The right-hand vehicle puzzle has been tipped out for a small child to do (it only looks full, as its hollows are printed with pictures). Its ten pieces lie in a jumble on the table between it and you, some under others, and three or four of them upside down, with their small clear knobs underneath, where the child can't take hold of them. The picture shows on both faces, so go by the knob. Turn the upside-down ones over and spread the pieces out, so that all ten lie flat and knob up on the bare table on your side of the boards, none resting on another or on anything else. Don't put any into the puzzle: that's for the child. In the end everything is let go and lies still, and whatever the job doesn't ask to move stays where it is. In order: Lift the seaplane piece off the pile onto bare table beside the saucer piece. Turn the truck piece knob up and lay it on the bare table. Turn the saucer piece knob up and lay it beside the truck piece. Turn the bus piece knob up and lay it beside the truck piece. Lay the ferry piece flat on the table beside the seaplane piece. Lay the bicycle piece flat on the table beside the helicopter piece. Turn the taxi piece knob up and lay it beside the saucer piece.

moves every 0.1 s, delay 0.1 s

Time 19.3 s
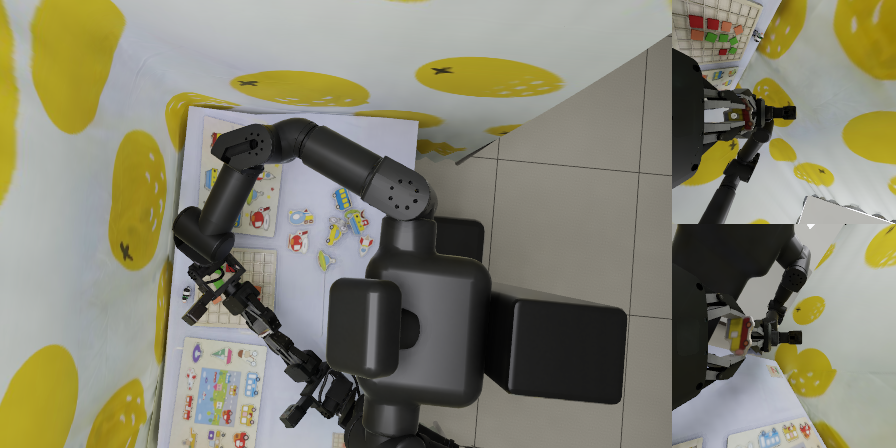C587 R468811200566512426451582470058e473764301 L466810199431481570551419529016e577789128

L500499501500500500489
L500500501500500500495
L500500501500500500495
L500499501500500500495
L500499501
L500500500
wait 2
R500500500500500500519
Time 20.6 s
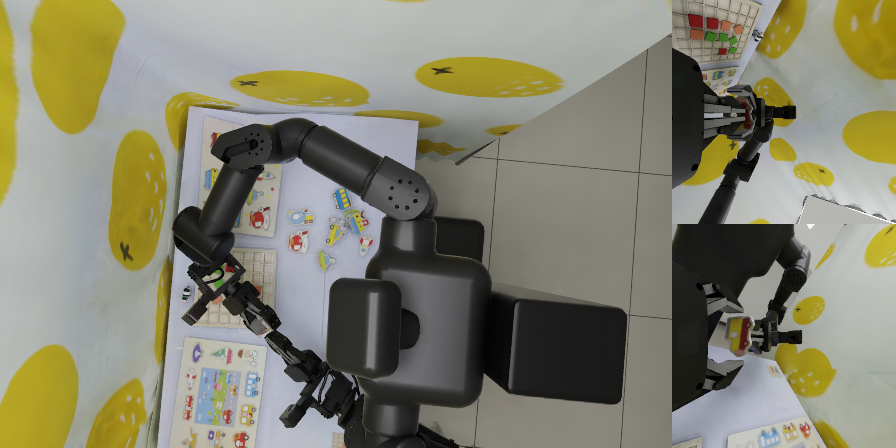C587 R467811200566512426451582470075e473763301 L466810199431481570551419528007e578789128

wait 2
R494501510501500500495 L507504492
R489502519501500500495 L515508484
R496514525507501503500 L517518478496498495495
R509523525513501505500 L516524477493496490495
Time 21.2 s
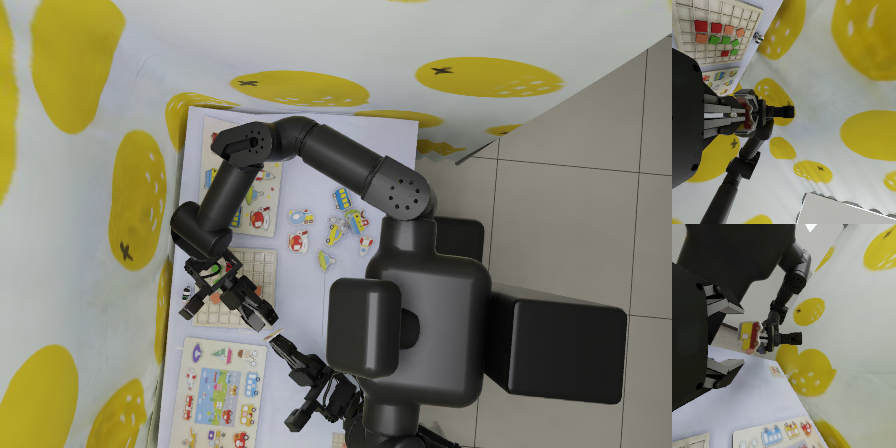C587 R465813206566515426450582472071e473762303 L470813195430484569549418530007e580785127

R512517517510499503500 L511516484494497493495
R512517516511499504500 L510516485494497492495
R516523519515500506500 L510521482491496490495
R514518518512500504500 L510519485493497491495
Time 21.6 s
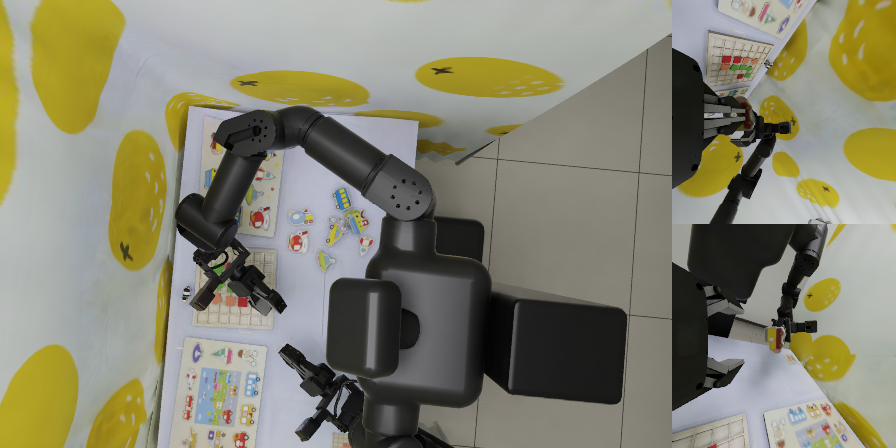C587 R470820212565530430446583485071e475760308 L474820188425498567538416540007e584778125

R515517517512499504500 L510518485493497491495
R517523519515500506500 L510521482491495489495
R514516515511500504500 L509516486493497491495
R514516516512500504500 L509516487492497491495
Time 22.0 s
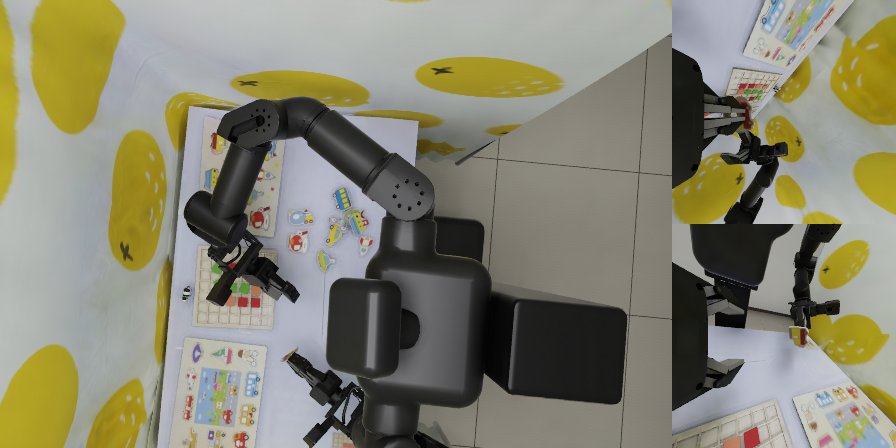C587 R477828218562547437440580500071e477757312 L478828182423516561523417551007e587771123

R516522520517500506500 L510521483490495488495
R512514514511499503500 L508514488493497492495
R511513513511499504500 L507513488493497492495
R514520518516500506500 L509519484490495488495
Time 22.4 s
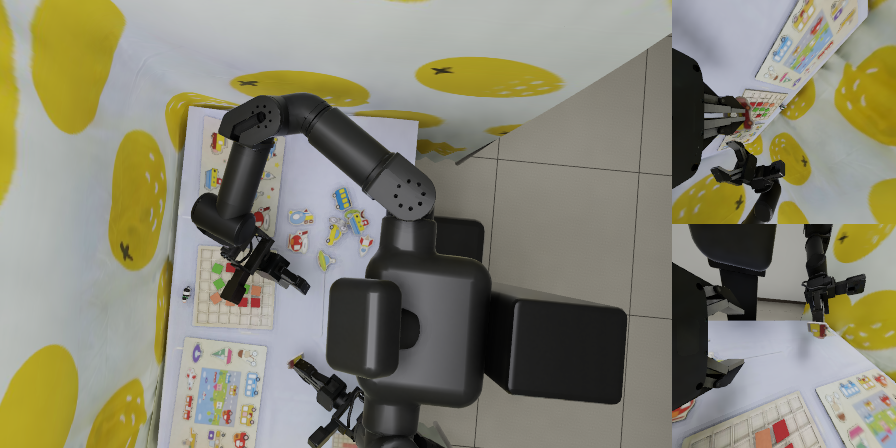C587 R482836225557563448434573517071e477755313 L481836176423535553507422562007e589766123

R519521520518499506500 L511520483489494486495
R517521519519499507500 L510518484489494486495
R516519517519499507500 L509517485489495487495
R515517517519499506500 L509516485489495487495
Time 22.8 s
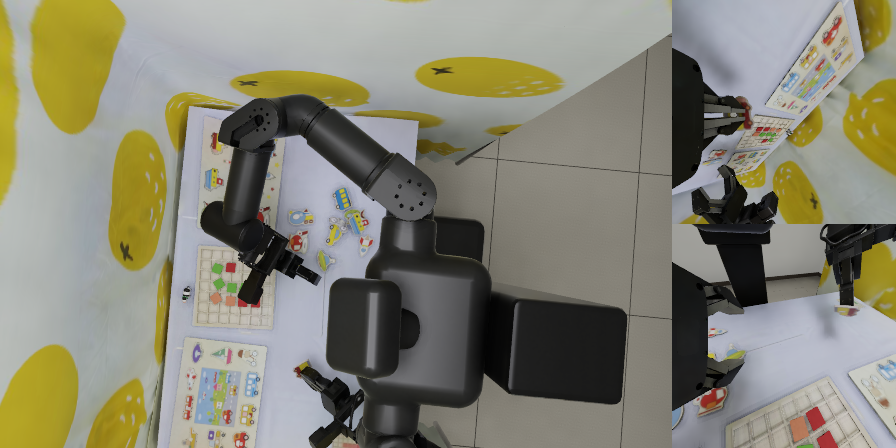C587 R488844232551579465428561533071e476754312 L485844170428556541489433573007e590763122

R513516516519499506500 L508515487490494486495
R512516515519499506500 L507513488490494487495e501506505
R510516515519499507500 L504511489489495488495
R509515514519500507500 L503510490489495487495
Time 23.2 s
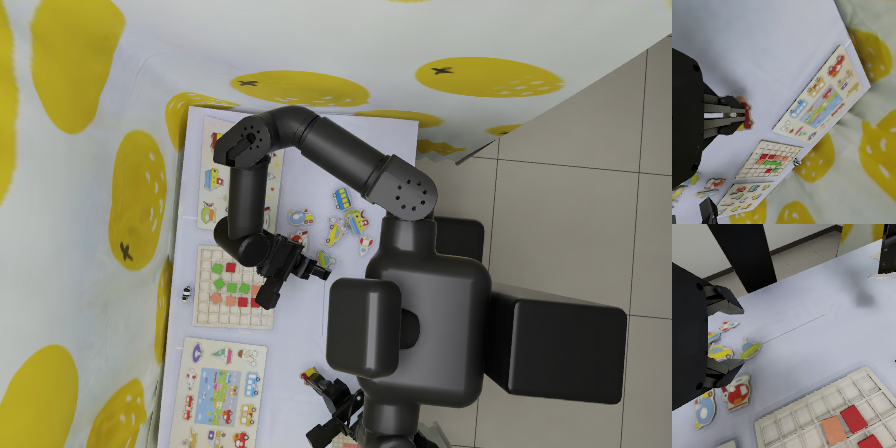C587 R493851238544589489423543547071e472754305 L489851164439576524470450581007e590764123

R508513513518500506500 L502508492489495487495
R506511513516499506500 L501507493490495489495
R502507508510499504500 L499503498495497494495
R503506507504499502500 L500503499495497493495
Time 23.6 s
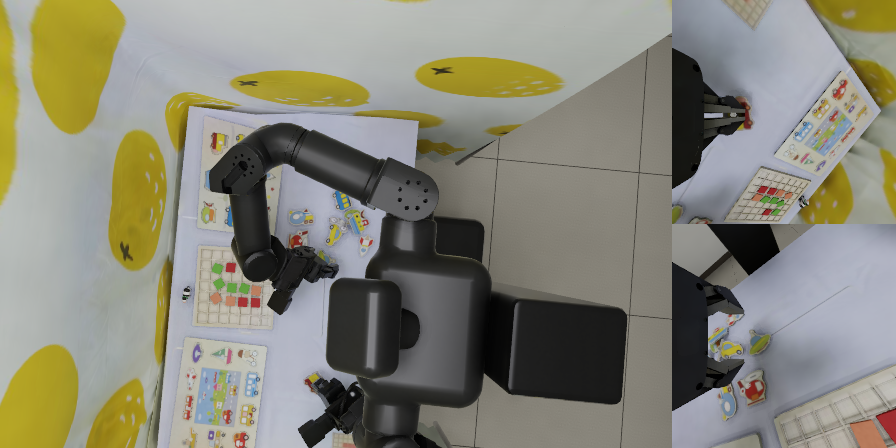C587 R497855242536593511420524555071e468754296 L491855159454588506456471585007e587772124

R502507507 L502505497493496491495
R504506506502500500500 L498503499495497493495
R504505505 L500503499494496492495
R503505505e504508507 L501505497491496490495
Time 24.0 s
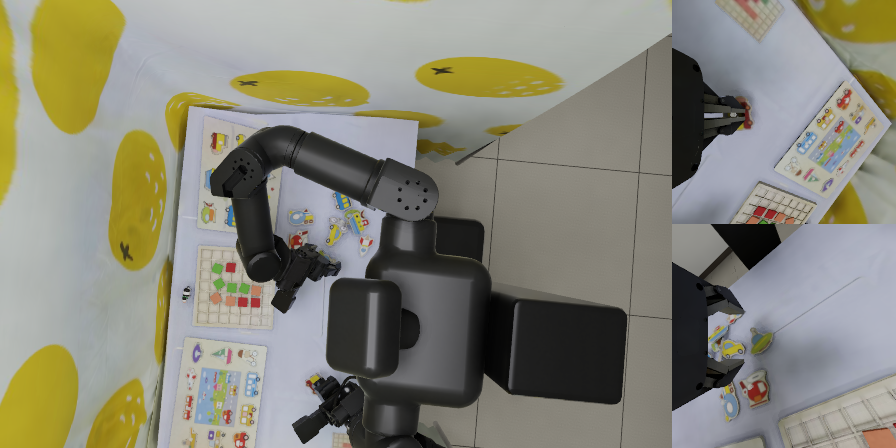C587 R498857244535593513420523555071e468755295 L493857157465593496448484584007e584778126

R501504505e505508508 L499503501494497492495e485522502
R502504504 L498503501497498495495
R501505504 L500504498496498496495
R501504504 L501503499498499497495
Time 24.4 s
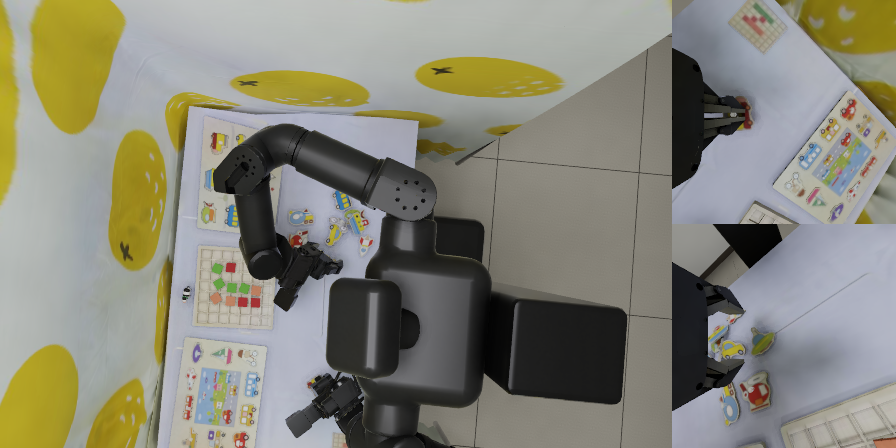C587 R499859245535593513420523555071e469757297 L493858156476596486444498582007e580786127

R500502503 L500501501
L500501500
hold
hold
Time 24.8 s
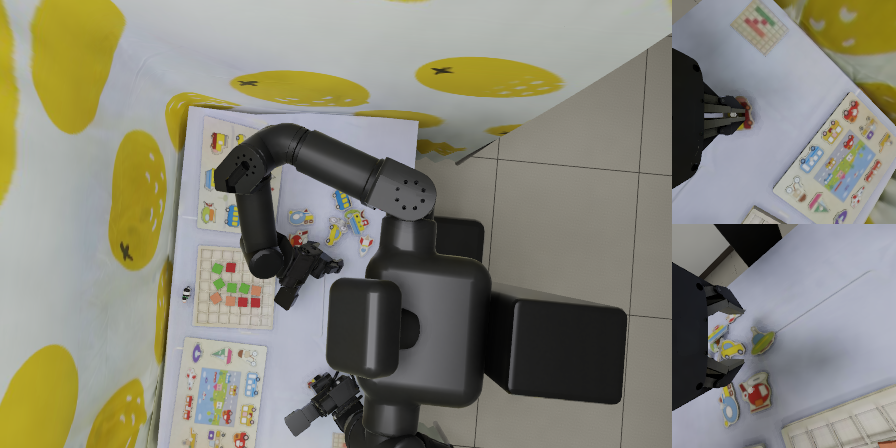C587 R500859245535593513420522555071e469758297 L493859156477596485443500582007e579787128

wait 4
R498505500 L500505500
R497510499499501501500 L500509500
R498514499 L500512500
R501516499 L500513501
R502515500 L500513501
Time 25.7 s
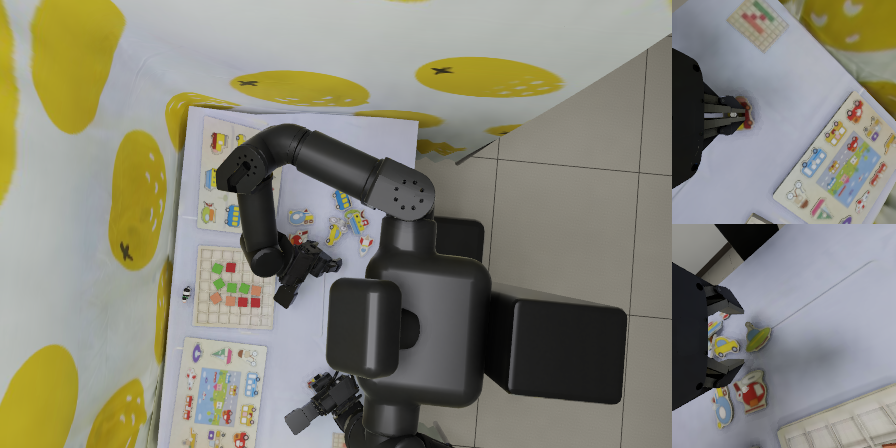C587 R499864246534593512420522556071e470760297 L493863156478596484443500582007e578788128

R504512500 L500513502
R503507500499500500465 L500508501500500501517
R501503499499500500465 L500502501500500500517
R500500499500501500474 L501500501500499500513
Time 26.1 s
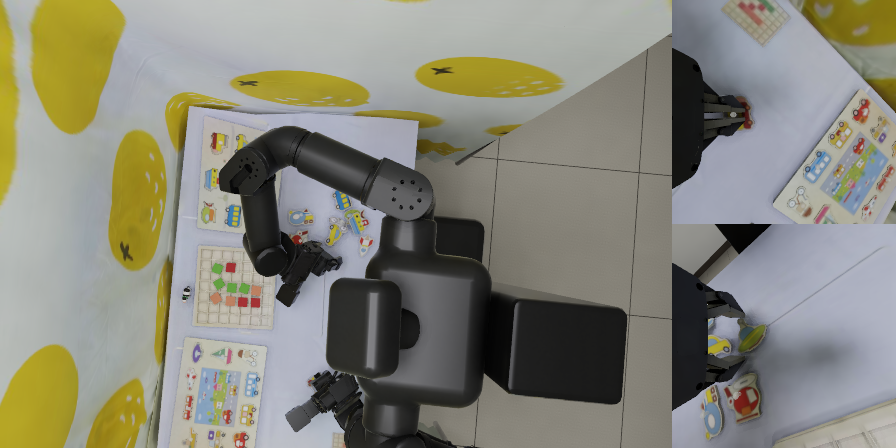C587 R499868246534593512420522555051e471763297 L493867156477596484443500582019e578789129

R500500499500501500486
R500500499500500500486
R500500499500500500486 L501500502
hold
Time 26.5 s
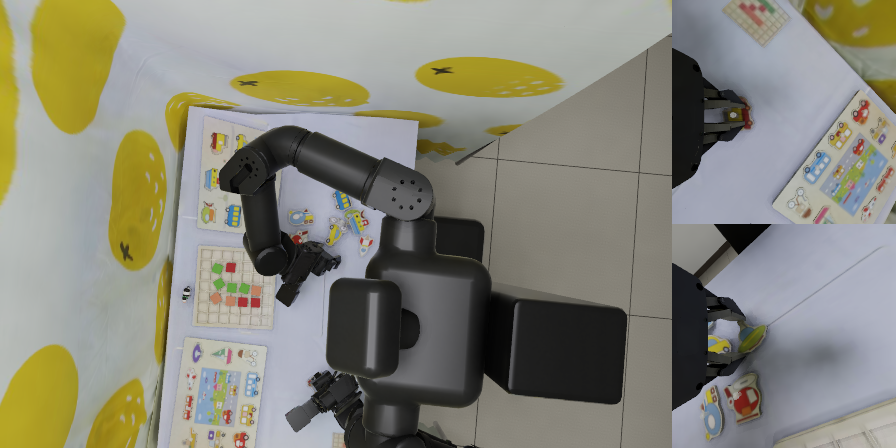C587 R500868246534593512420522556051e471763297 L493866156477596484443500582022e578789129

R500485499 L501485501
R500470499 L501470501
R498477499 L499477499
R497492499 L499493499
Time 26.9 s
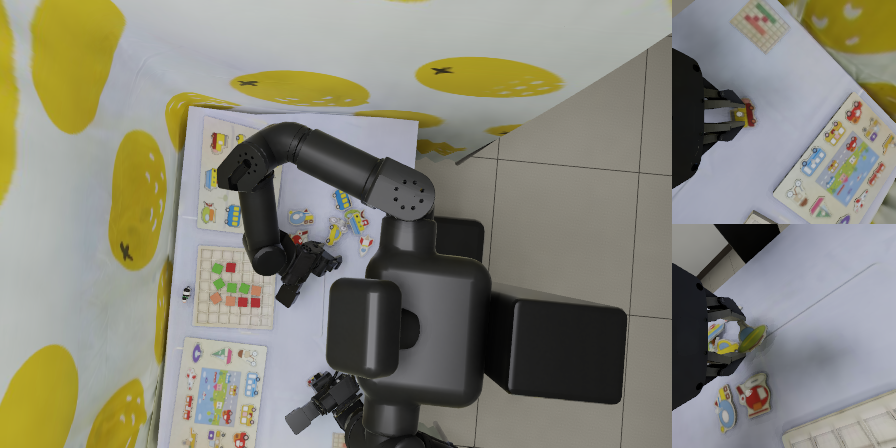C587 R500861246534593512420522556051e470760298 L493860156477596484443500582022e579787128

hold
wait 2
R495490499 L500497500504500503500
R491480498 L500494500509500505500
R481475492496500500490 L501491499512499507500
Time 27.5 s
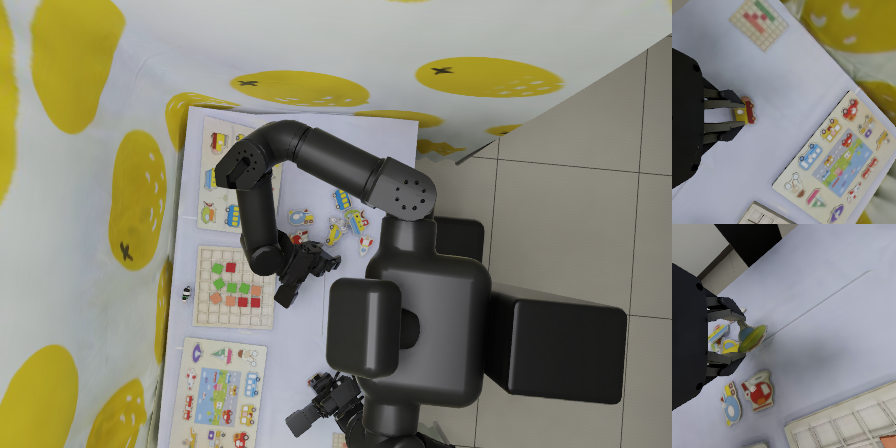C587 R499858246535593512420522556051e470757299 L493858157474596489443494582022e581785127

R477475486493499499490 L500490498514498509500
R481485489495500500490 L502494497509498506500
R480488487495500500490 L502494497507498505500
R478486482493499499490 L499489502512498508500
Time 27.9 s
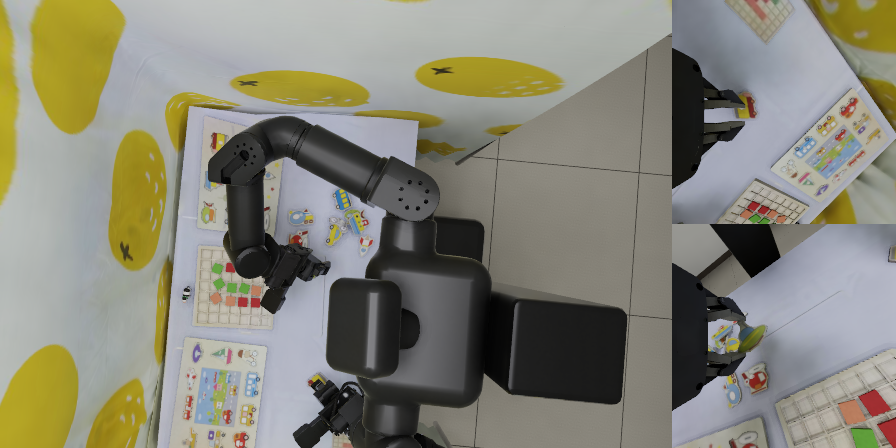C587 R492849241537593505420529553051e469751299 L492855158462592506444472578022e586773125

R478489482494499500490 L501491499509498506500e508477494
R479489482494500499490 L502491499509498505500e506478494
R477486480493500499490 L499487505513499508500
R480489483494500500490 L500491501509499506500
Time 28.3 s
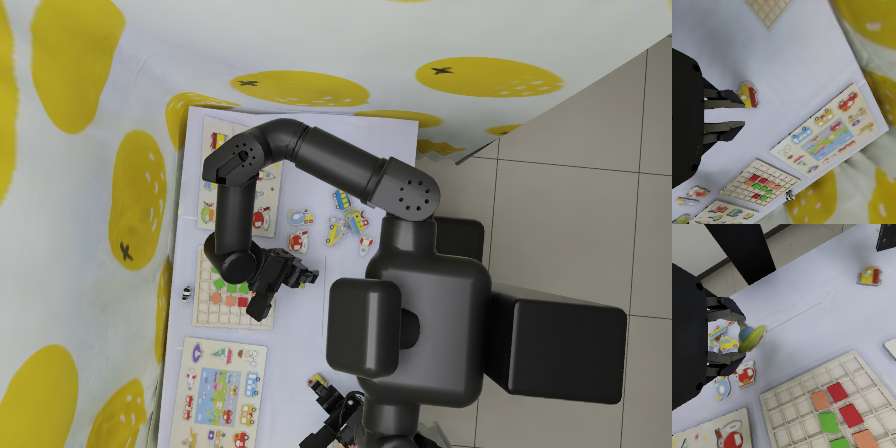C587 R484844235539592498420535550051e468750297 L492851159454586519446455571022e589766124

R481488482494499499490 L500491500509498506500
R479485478493499499490 L498487504513498508500
R482487480494500500490 L500490501509498505500
R485487479494500499490e495491488 L500490501509498505500
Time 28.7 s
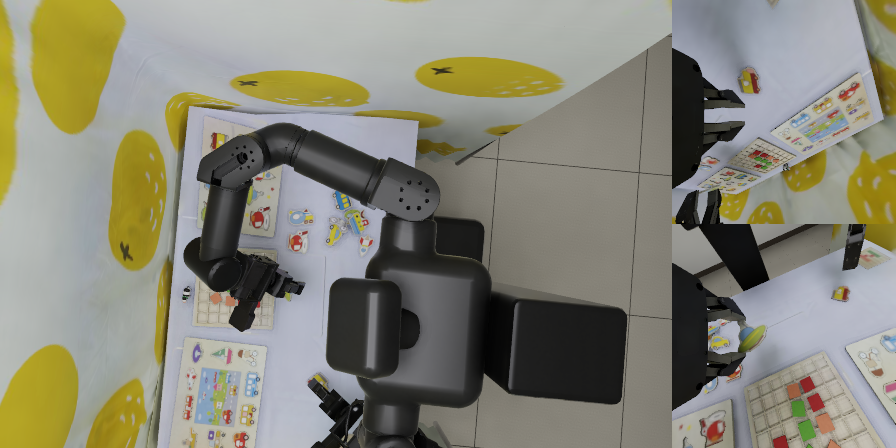C587 R476838226540591489420540545051e466749294 L491845161444576532451438561022e592759124

R485484475493499498490e495489485 L498486504513498508500e501486496
R486487481495499500490 L500492501509498506500e499488494
R489486480494499500490 L500491502510499506500
R490483474492499499490 L498485507514498509500
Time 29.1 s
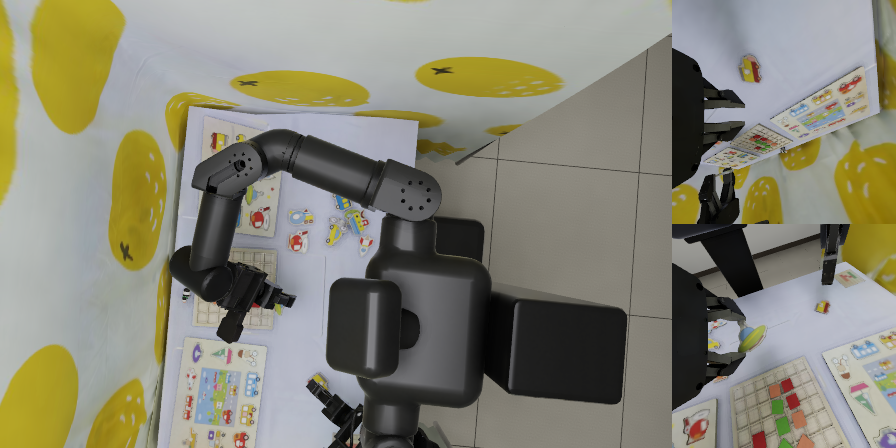C587 R472834219542589483421545541051e465746290 L490841163436565542456425550022e592755123

R493488480495500499490 L500492502508499505500
R496488480495500499490e497491490 L500492502509499505500
R496483474493499498490e497489488 L498485505514498508500
R495486480495499500490 L499492502509498505500
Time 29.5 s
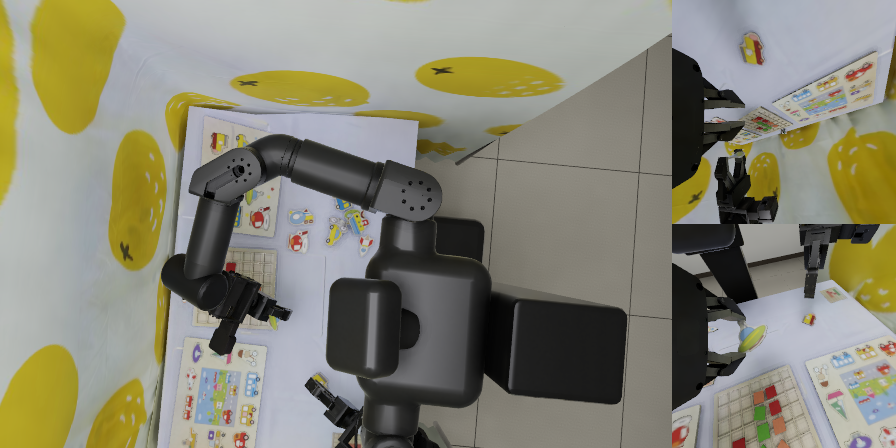C587 R470828210545586475422551535051e464745287 L489835165429549551465413535022e592754123

R496487480494500500490 L499491503509499506500
R498483473492499498490 L497484507515498509500e497504497
R499482471491499498490 L496483507517498510500
R501485475491499498490 L496484508516498510500
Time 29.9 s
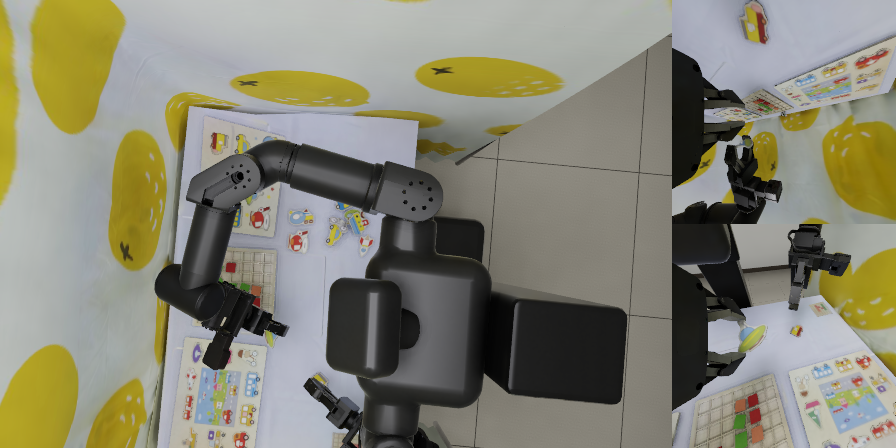C587 R469821201547582468422555529051e464743283 L488829167423531556475405518022e592755123

R501487479491499498490 L495484508516498510500
R502487479490499498490 L495483508517498511500
R502488481490499498490 L494484507517498511500
R504490483491499498490 L494484508517498510500
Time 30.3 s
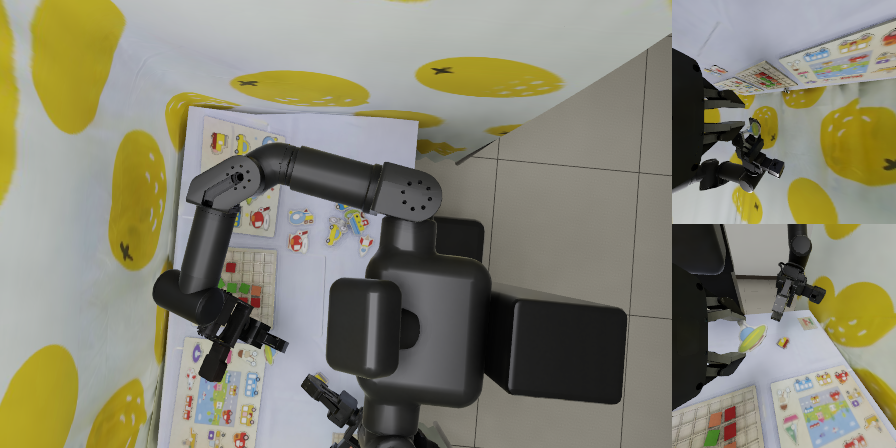C587 R470816192549576458423561520051e464744282 L486821171419504558490401493022e591761123

R503491485491499498490 L493485508516498510500
R503491486491498498490 L493486507516498510500
R502495492494499498490 L495492504510499506500
R503496493495499498490 L495494503510499506500
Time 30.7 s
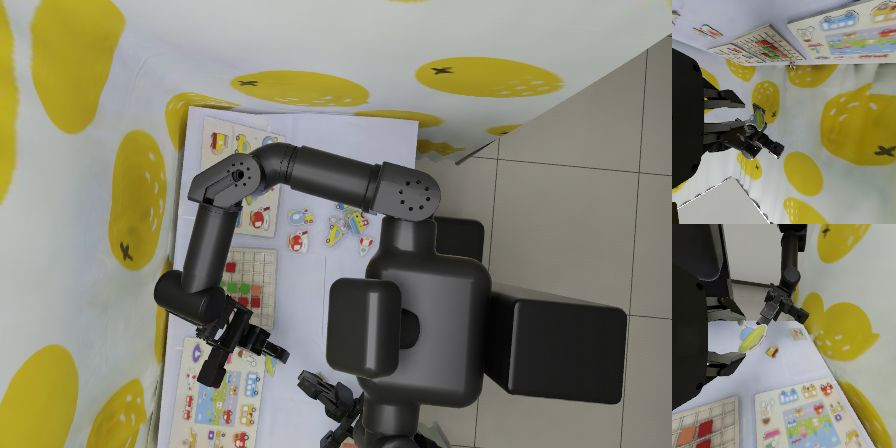C587 R471812186552569450425565511051e464747283 L484815173419481555504404472022e588770124

R502495493494499498490 L495492503512498508500
R502495493494500499490 L495494504510499506500
R501497494494500499490 L495495503510499506500
R502497495493499499490 L495494502512498508500
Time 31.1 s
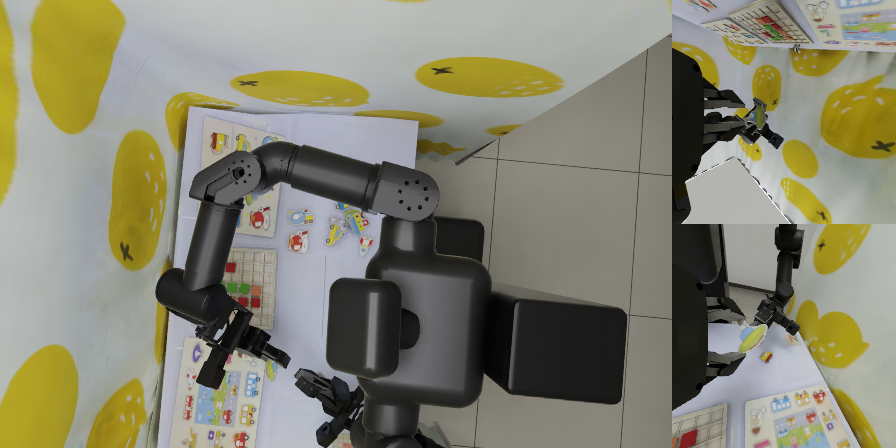C587 R472810184554564446426567505051e464749284 L482813174421465550513410458022e586776126

R502497495494499498490 L495495503511498507500
R502497495496499498490 L495496504509499506500e489516501
R501497494496500499490 L494496503509499505500e489515500
R500497496 L496498502505500503500
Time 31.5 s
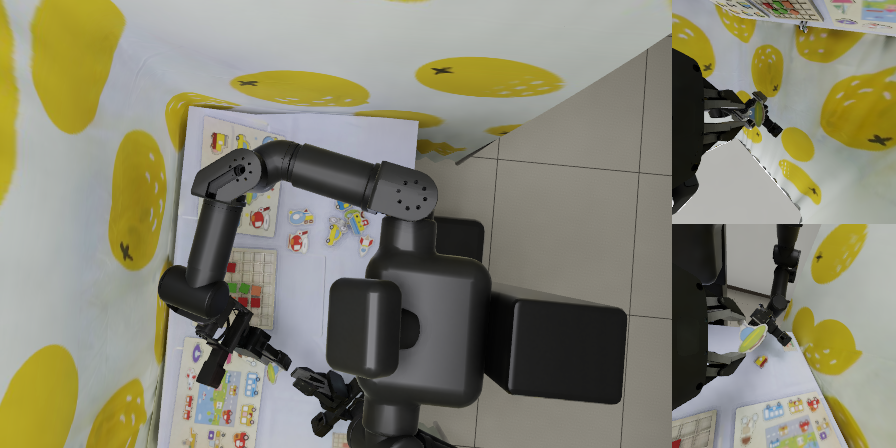C587 R472809182556558441427569499051e465751285 L480810175424450541523420445022e582783127

L498499501
hold
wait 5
L493498501501500501500
L487496501
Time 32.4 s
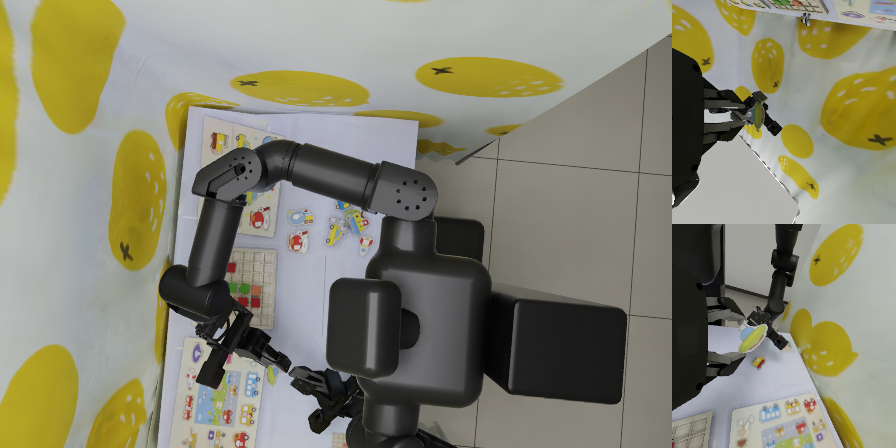C587 R472809181556558441428569499051e465751285 L479810176425448541524421444022e580785127

L486496501501500502500
L489495501
L491496502502500501500
L493496502
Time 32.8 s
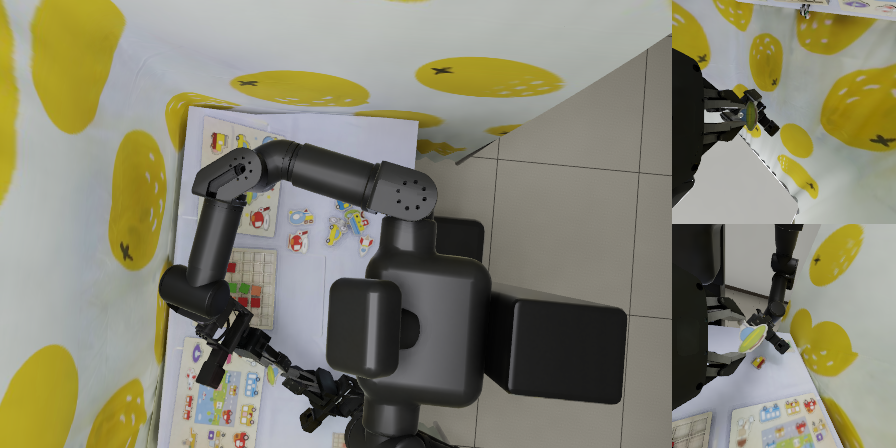C587 R472809181556558441428569499051e465751285 L474808176426446540526422442022e578788128

L493496502
L493496502
L492494503
L495496502500499501478
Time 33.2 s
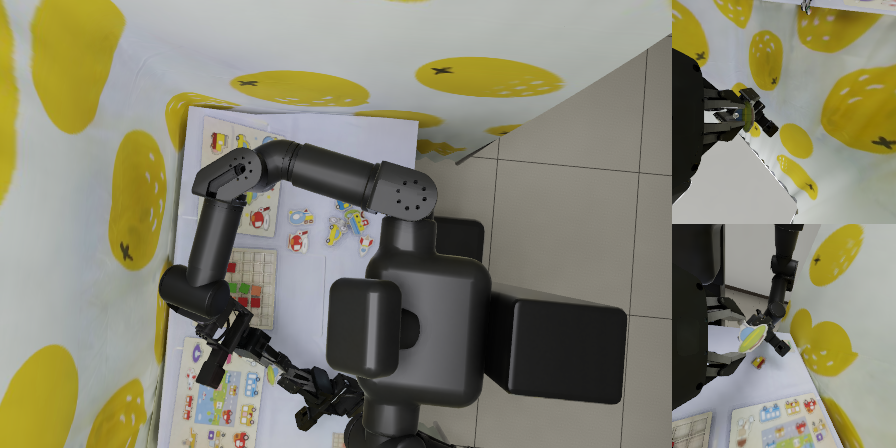C587 R472809181556558441428569499051e465751285 L472807177426446540525423442022e577790128

L498497500500499501478e497501497
L499499500501500500488e498499496
L500499500501500500495
L500500500500500500495
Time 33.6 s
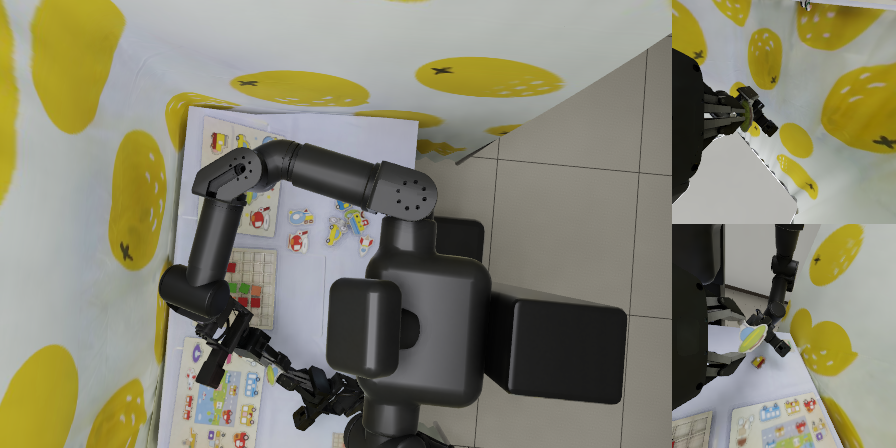C587 R472809181556558441427569499051e465751286 L471806177426445539526423442007e576790127

L500500500500500500495
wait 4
R500500499500500500519
R500500499500500500519
R500501500500500500515
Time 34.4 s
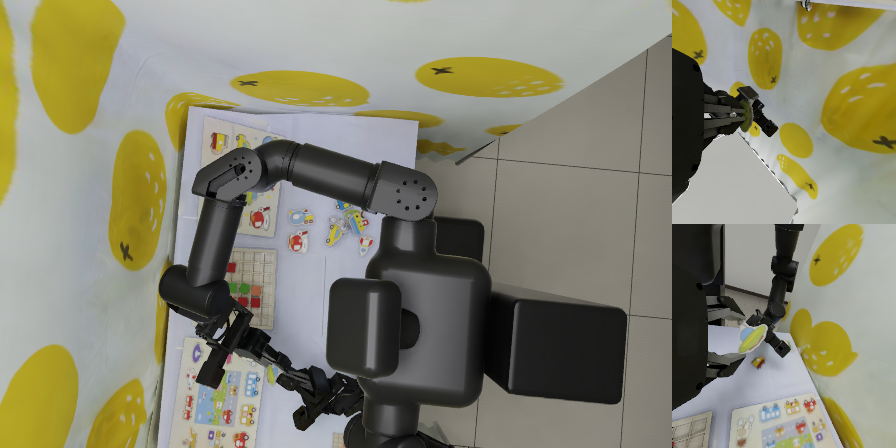C587 R472808181556558441428569498059e465751285 L471806177426445539526423442007e576790127

R499501500500500500505
hold
R498501501
R498501501
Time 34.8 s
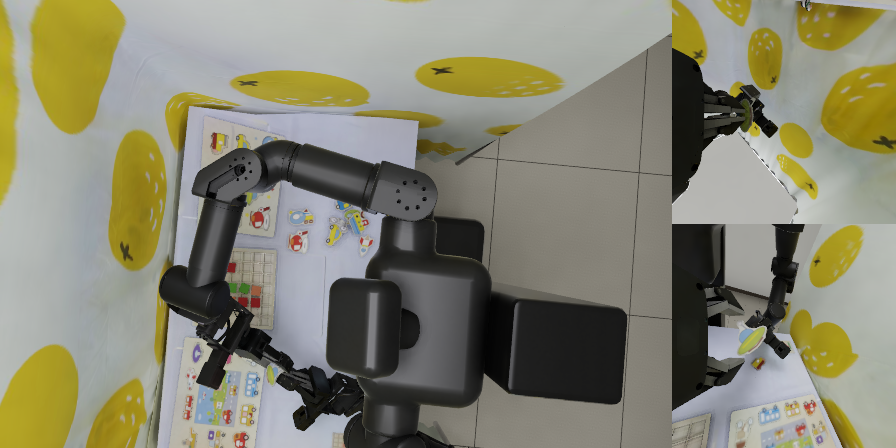C587 R473808181557557441428569498068e465751286 L471806177426445539526423442007e576789127

R494497510501500501496 L508506495
R489492519 L515513490
R498500526503498504500 L517519488495500495495
R510511529505495507500 L515519488491500492495
R513512523505495506500 L511514491493500494495
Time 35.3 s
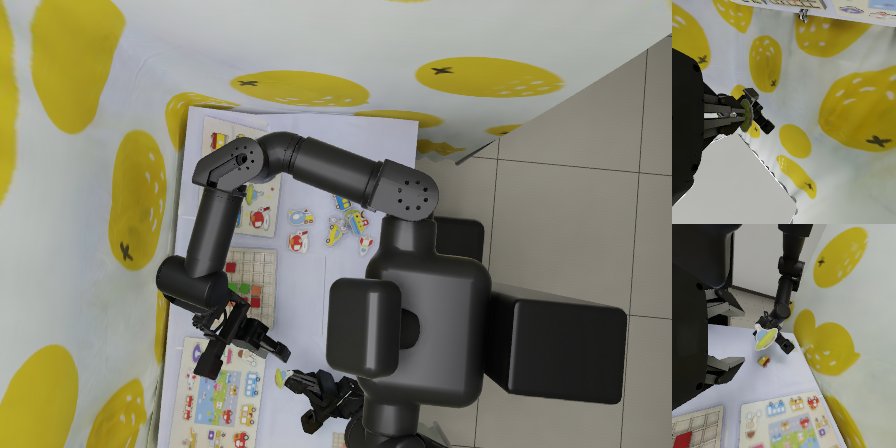C587 R472808189556560444426567498066e466749290 L476811174424449541523420444007e578787126

R513513522505496507500 L510514491492500493495
R515516525506494508500 L511517489489500491495
R515514524506495506500 L511515489491500492495
R514514523506495507500 L510514489491500491495
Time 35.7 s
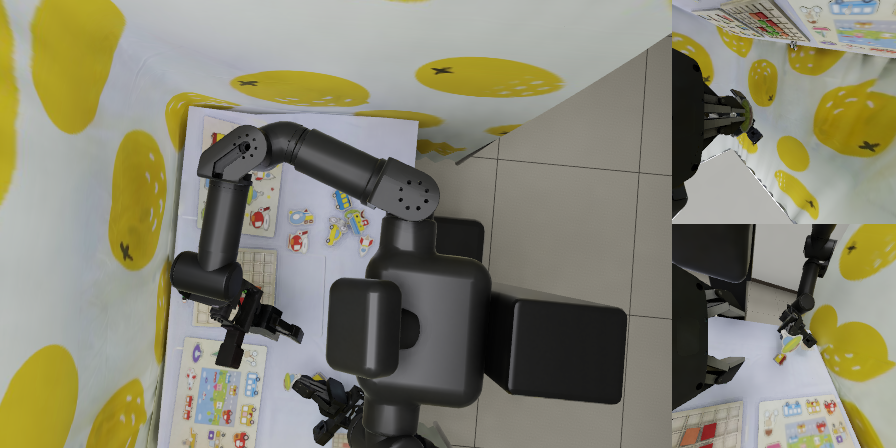C587 R480814199554570454420559497065e467747296 L481819170419465547513411456007e582779122

R516516526506494508500 L511516488489500490495
R515514523505494507500 L510513489491500492495
R514514524506494507500 L510513490491500492495
R515516527507494508500 L510515489489500491495
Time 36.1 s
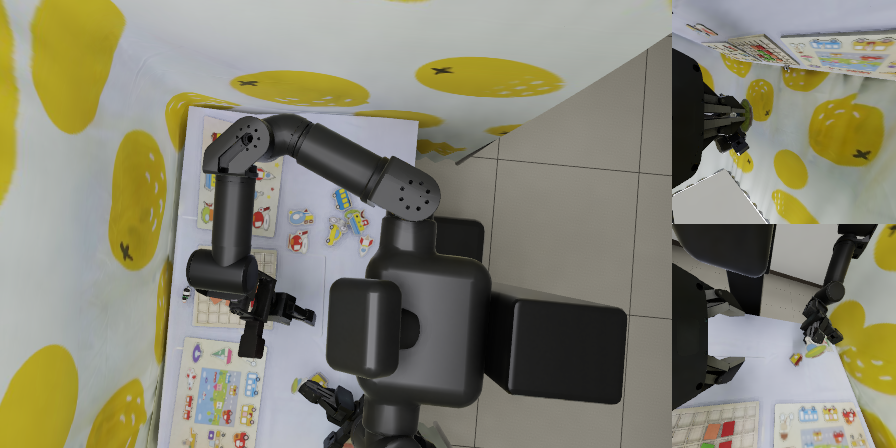C587 R486819208550579464414551494065e468746300 L485825166416482550501405468007e585772120

R513514524506495507500 L510513490491500492495
R512514524505495507500 L510512490491500492495
R512517527506494508500 L510514490489500490495
R512515525506495507500 L509512491490500492495e508485503
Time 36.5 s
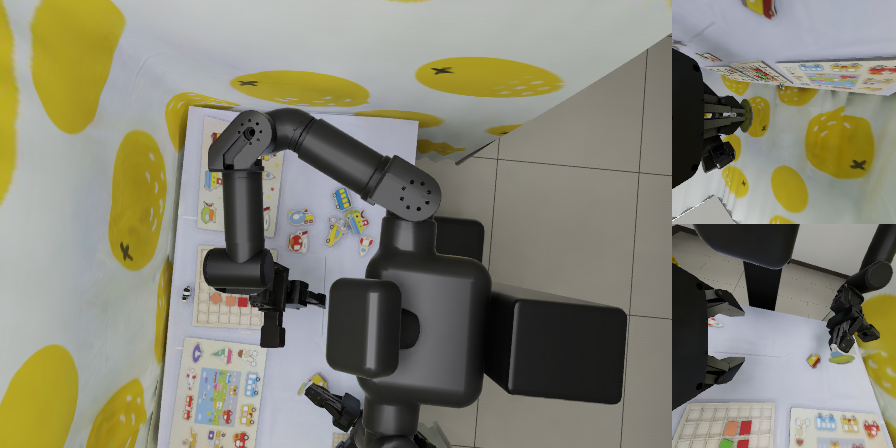C587 R491825217545585473411544491065e470746303 L488830163414498552490403480007e587766120

R511514525506495507500 L508511491491500492495e508487505
R511516529506494508500 L509513489490500491495
R510515525505494507500 L508510490491500492495
R509515525506494506500 L508510491491500492495
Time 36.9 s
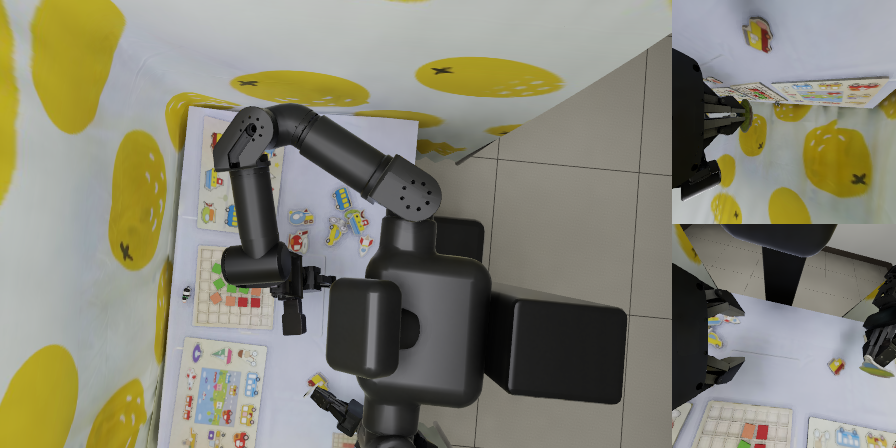C587 R496831227537591483407535487065e471746305 L492835159416516551478403493007e590760120

R509517529506494508500 L508511491490500491495
R508514526505495507500 L508510492491500492495
R509514526506494506500e500496500 L508509492490500492495
R508517529507493508500e498496496 L508511490488500490495
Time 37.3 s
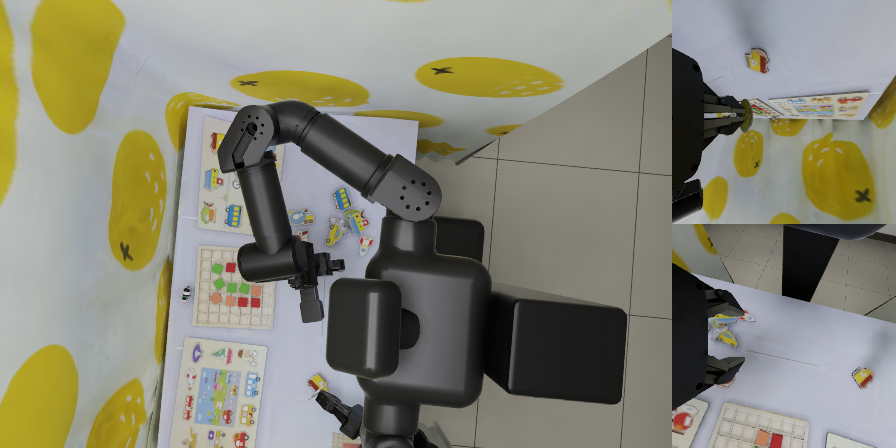C587 R500838239528596494405526481065e471746306 L495841156419535548464407508007e591754121

R507513523506495507500 L506508492491500492495
R507513524506495507500 L507508492491500492495
R507516528507493509500 L509511491488500490495
R508511521505494504500e496496491 L506506494492499493495
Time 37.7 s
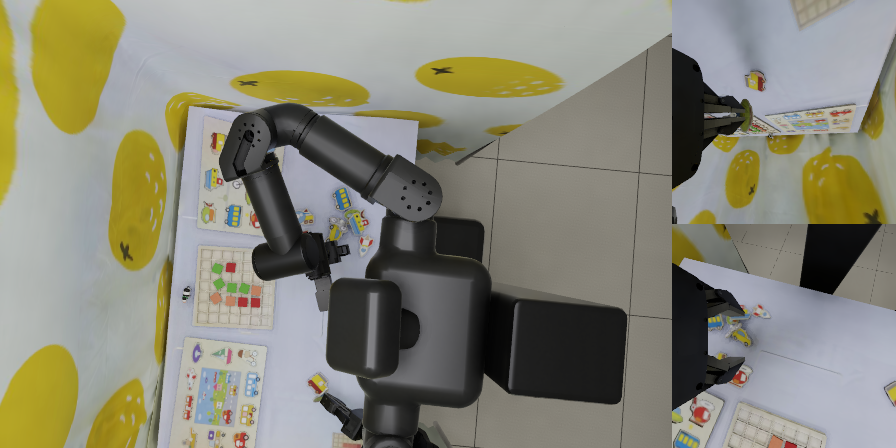C587 R502843248517598503404517476065e471746305 L498845153425550542454414520007e592751122

R508511519504495503500e496494494 L505506494492499493495
R502514526505496507500 L507510491488500489495
R508516530504497503500 L507510491486500488495
R509516528 L507509491486500488495
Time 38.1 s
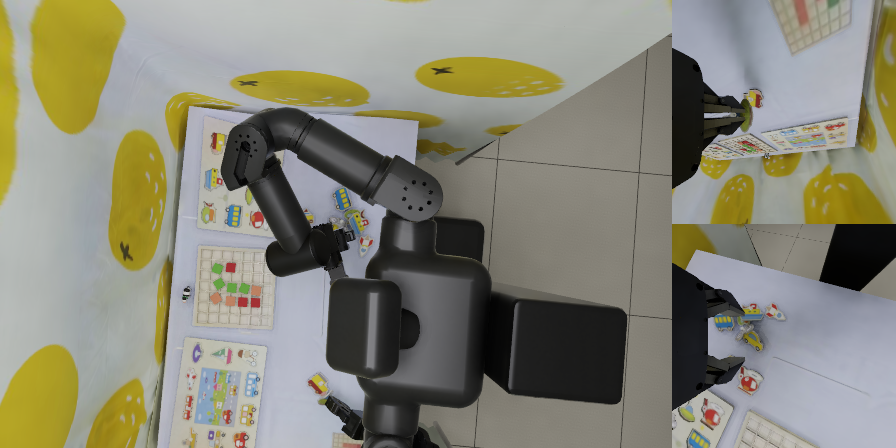C587 R504848257510599510405512471065e470747304 L501849150433567533442425532007e593748123

R508514526e509497518 L507508493487500488495
R508513525e508494516 L506507494487500488495e498500497
R504512524 L505506495487500488495e498504496
R504511522 L504506497487501488495
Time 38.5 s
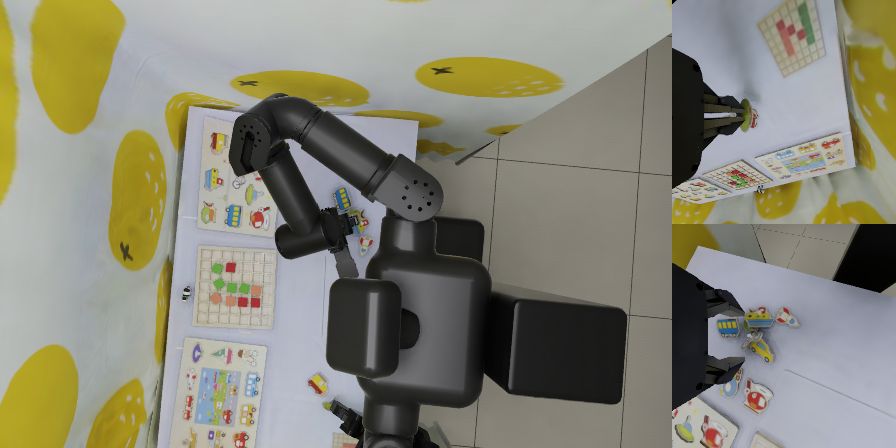C587 R507854266510599511405513470065e474747310 L504854146448583517429446546007e594748124

R504509519 L503506497487500489495
R503508517 L501504498488500490495
R501505510 L499502500494500494495
R501504509 L498501500494500495495
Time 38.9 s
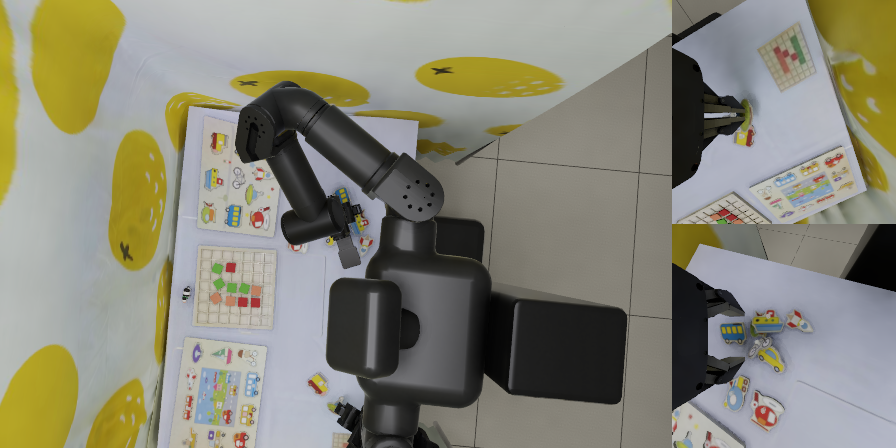C587 R509857273510599511405513470065e477747315 L507856144462593501422468554007e593754124

R500505508 L502503498490500492495
R501504508 L500501501492500493495
R500503507 L499501501493500493495e493518497
R499504507 L500502499491500492495e492522498
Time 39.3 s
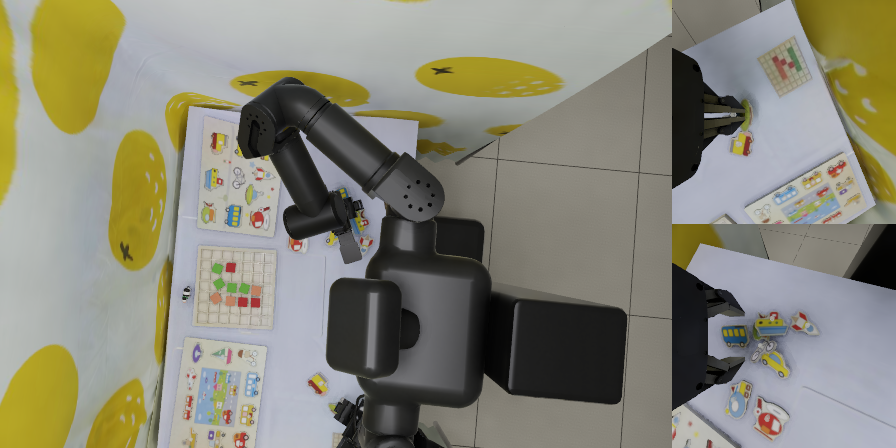C587 R509859276510599511405513470065e478746317 L508858143475596488419486557007e591761124

R499503507 L498501500492501494495
R499503506 L499502501495501495495
R499504507 L501503499495500495495
R499503505 L500502499497500497495
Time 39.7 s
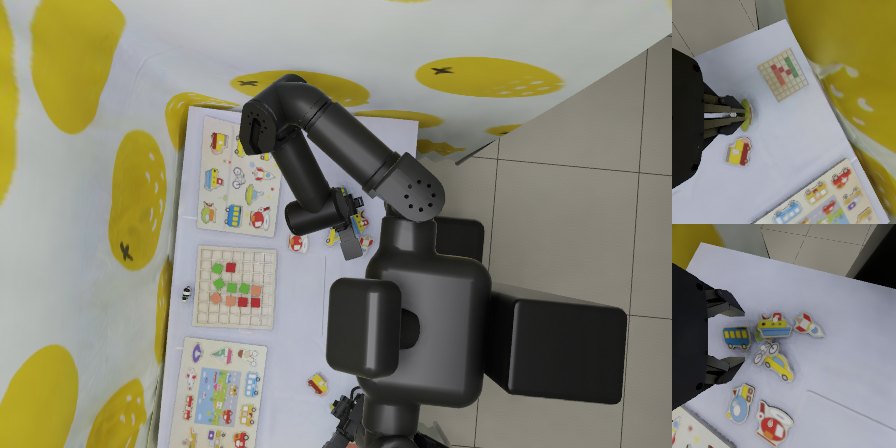C587 R510860278511599511406513470065e478746318 L509858142483596479419498558007e589767124

R498501503
R497501501
R497501501
R497501501
R497501501
R497501501
R498500501
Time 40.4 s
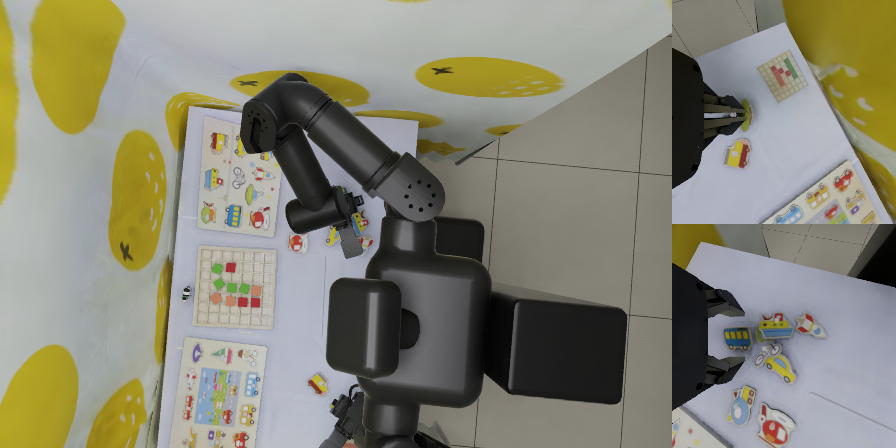C587 R510861279510599511405513470065e479746318 L508859142484596478419500558007e589769124

hold
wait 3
R499502499501500496500 L500503500
R498504498502500493500 L500505500499500501495
R494506498503499492500 L500508500
